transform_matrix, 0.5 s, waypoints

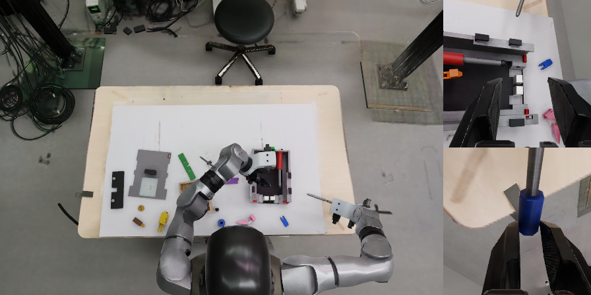R 180 -423 58, 25 -23 -94, 89 -32 32, 16. L 269 -121 159, -26 -69 -68, -95 7 30, 39. Camera 65 38 1115, 31 -1 -95, -1 -100 1
right matrix: 0.371 0.894 0.252 0.180 0.920 -0.317 -0.230 -0.423 -0.126 0.317 -0.940 0.058; gripper: 0.016
left matrix: 0.160 -0.951 -0.263 0.269 -0.723 0.068 -0.687 -0.121 0.672 0.300 -0.677 0.159; gripper: 0.039

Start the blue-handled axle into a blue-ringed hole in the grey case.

right matrix: 0.163 0.869 0.467 0.210 0.975 -0.069 -0.212 -0.404 -0.152 0.490 -0.859 0.042; gripper: 0.000
left matrix: 0.174 -0.948 -0.266 0.268 -0.728 0.059 -0.683 -0.120 0.663 0.313 -0.680 0.157
